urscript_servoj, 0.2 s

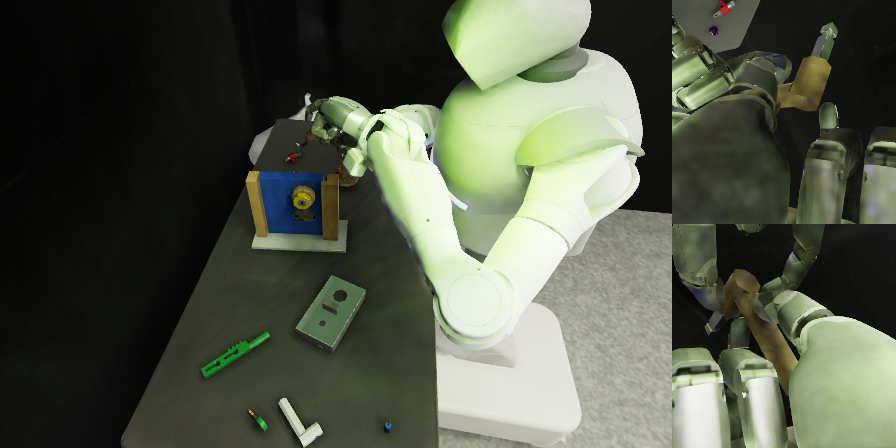R joints 12 -27 55 128 -20 -43 4, 433 -42 341, 59 61 52, -62 -7 78, 13, tips -47 -81 195, -45 -101 195, -29 -73 101, -9 -76 96, 11 -84 87. L joints 62 -45 28 126 -137 21 -27, 448 -19 352, 69 -32 -65, 57 -31 76, 42, tips -48 71 197, -48 124 197, -23 80 98, -2 81 92, 15 86 84. Camera 364 727 826, 4 -70 -72, -100 -5 0
servoj([0.2138, -0.4772, 0.9570, 2.2382, -0.3442, -0.7552, 0.0683]) # right
rq_move(221) # right
set_thumb([-0.047, -0.081, 0.195]) # right
set_index([-0.045, -0.101, 0.195]) # right
set_middle([-0.029, -0.073, 0.101]) # right
set_ring([-0.009, -0.076, 0.096]) # right
set_little([0.011, -0.084, 0.087]) # right
servoj([1.0819, -0.7864, 0.4968, 2.2033, -2.3989, 0.3582, -0.4750]) # left
rq_move(142) # left
set_thumb([-0.048, 0.071, 0.197]) # left
set_index([-0.048, 0.124, 0.197]) # left
set_middle([-0.023, 0.080, 0.098]) # left
set_ring([-0.002, 0.081, 0.092]) # left
set_little([0.015, 0.086, 0.084]) # left

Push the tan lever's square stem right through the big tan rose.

rq_move(255) # right
set_thumb([-0.047, -0.080, 0.195]) # right
servoj([1.0831, -0.7822, 0.4868, 2.1917, -2.4153, 0.3473, -0.4719]) # left
rq_move(145) # left
